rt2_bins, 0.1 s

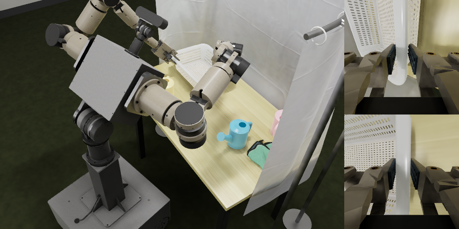R 743 -138 112, 35 15 -93, -27 -93 -25, 21. L 691 147 111, 62 -18 -77, -74 21 -64, 20. Base. Camera -479 -984 1349, 49 49 -72, 70 -71 0

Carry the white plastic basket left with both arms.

0 128 130 127 128 128 129 209 128 130 127 128 128 128 212 128 128 128
